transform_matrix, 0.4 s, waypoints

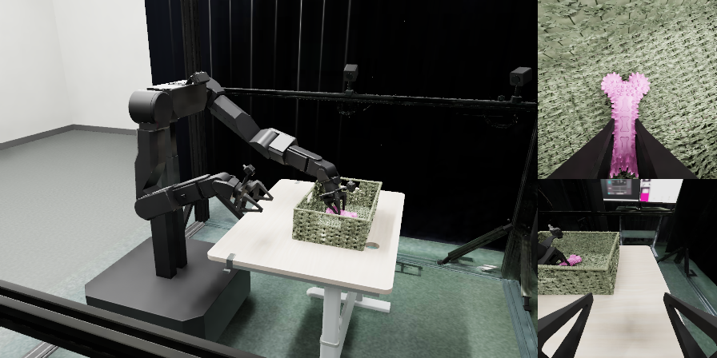R 448 -231 147, 95 0 -32, 0 -100 1, 99. L 662 39 29, 41 -20 -89, -41 -91 2, 24. Camera 887 -1406 693, -32 88 -34, 94 34 0
right matrix: 0.321 -0.003 0.947 0.448 0.004 -1.000 -0.005 -0.231 0.947 0.006 -0.321 0.147; gripper: 0.099
left matrix: 0.815 -0.408 0.410 0.662 -0.357 -0.913 -0.200 0.039 0.456 0.016 -0.890 0.029; gripper: 0.024

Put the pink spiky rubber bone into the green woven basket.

right matrix: 0.320 -0.003 0.947 0.448 0.004 -1.000 -0.004 -0.231 0.947 0.006 -0.320 0.148
left matrix: 0.815 -0.408 0.410 0.662 -0.357 -0.913 -0.200 0.040 0.456 0.016 -0.890 0.030; gripper: 0.055
